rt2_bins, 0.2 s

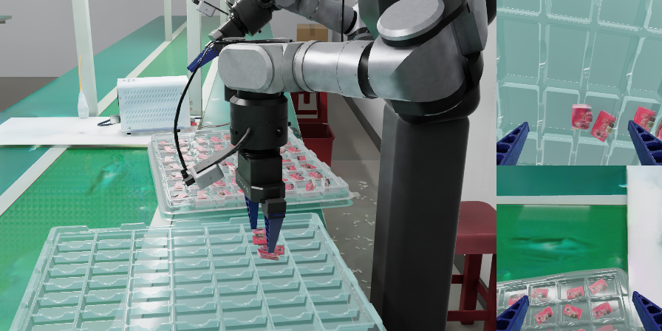R 441 -327 211, 79 21 -58, 18 -98 -11, 91. L 273 286 40, 3 0 -100, 29 -96 1, 90. Camera 283 1198 464, 1 -95 -32, -100 -1 0

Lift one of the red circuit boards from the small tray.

0 129 128 128 190 151 85 112 127 127 124 130 128 125 136
